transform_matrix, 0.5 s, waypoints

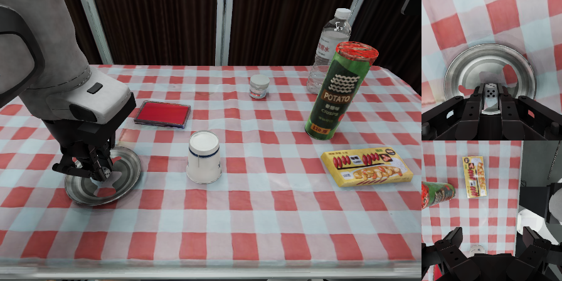R 321 -253 303, -5 -2 -100, -100 -2 5, 85. L 353 171 29, 0 1 -100, -96 29 0, 16. Camera 90 -23 377, 69 -2 -72, -2 -100 2
right matrix: 0.020 -0.998 -0.052 0.321 -1.000 -0.019 -0.019 -0.253 0.018 0.053 -0.998 0.303; gripper: 0.085
left matrix: -0.290 -0.957 0.000 0.353 -0.957 0.290 0.007 0.171 -0.007 0.002 -1.000 0.029; gripper: 0.016

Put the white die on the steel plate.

left matrix: -0.292 -0.957 -0.002 0.355 -0.956 0.292 0.006 0.171 -0.005 0.003 -1.000 0.028; gripper: 0.000
